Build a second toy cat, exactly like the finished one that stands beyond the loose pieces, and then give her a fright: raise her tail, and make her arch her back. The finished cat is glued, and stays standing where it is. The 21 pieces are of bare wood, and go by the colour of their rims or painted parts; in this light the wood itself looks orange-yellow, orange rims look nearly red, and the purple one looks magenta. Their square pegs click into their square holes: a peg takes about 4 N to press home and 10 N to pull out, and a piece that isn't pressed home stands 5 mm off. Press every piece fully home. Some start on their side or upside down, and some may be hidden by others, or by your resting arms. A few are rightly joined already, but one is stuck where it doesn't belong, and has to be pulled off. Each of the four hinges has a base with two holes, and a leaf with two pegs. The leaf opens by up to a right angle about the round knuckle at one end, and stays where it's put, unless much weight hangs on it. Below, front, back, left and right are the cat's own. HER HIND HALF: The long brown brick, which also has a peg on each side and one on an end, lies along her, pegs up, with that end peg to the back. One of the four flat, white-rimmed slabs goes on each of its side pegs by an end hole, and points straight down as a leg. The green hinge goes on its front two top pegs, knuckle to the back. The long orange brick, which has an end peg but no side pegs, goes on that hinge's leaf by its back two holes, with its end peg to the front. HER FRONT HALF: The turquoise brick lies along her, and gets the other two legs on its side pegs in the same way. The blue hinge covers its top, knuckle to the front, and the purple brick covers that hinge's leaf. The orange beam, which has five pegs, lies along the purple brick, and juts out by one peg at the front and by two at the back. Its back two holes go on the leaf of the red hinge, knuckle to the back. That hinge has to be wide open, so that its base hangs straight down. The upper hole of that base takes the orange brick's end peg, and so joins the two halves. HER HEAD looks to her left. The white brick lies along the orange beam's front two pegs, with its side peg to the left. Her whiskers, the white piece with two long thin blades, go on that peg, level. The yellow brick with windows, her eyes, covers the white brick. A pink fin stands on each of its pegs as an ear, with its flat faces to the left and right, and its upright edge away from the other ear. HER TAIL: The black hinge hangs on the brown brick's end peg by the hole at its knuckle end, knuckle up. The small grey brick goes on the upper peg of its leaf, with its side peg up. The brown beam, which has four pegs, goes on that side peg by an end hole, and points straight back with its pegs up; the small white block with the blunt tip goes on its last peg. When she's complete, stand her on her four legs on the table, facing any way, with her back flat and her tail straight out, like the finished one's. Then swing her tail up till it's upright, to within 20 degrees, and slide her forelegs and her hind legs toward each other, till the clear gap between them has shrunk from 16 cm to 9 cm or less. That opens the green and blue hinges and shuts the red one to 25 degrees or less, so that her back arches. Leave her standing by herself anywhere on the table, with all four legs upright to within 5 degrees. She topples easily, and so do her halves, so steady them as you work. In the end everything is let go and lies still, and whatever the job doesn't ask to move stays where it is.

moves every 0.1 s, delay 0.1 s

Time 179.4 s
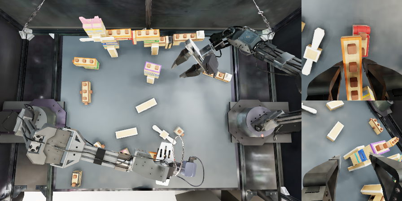C583 R523678296424548456435447554048 L517701208513599501485503401031

L506492486498504496490
L506492486498504496490
L506493485498504496490
L505491487498503496490
